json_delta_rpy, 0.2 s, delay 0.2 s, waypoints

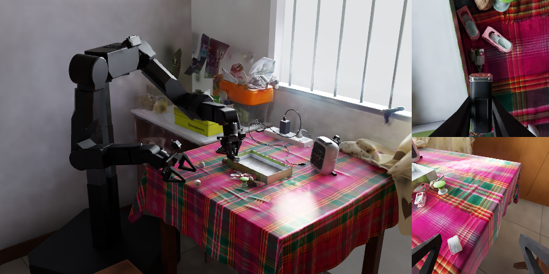R 440 -232 70, 92 -1 -39, -2 -100 -2, 99. L 544 14 69, 21 -22 -95, -65 -76 3, 24. Camera 1045 -1661 792, -33 88 -34, 94 35 0

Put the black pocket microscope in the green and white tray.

{"right": {"position": {"x": 0.0, "y": 0.0, "z": -0.4}, "rotation": {"roll": 0.0, "pitch": 0.1, "yaw": 0.0}}, "left": {"position": {"x": 30.2, "y": 59.9, "z": 2.7}, "rotation": {"roll": 1.0, "pitch": -0.5, "yaw": 0.4}, "grip": 0.00}}
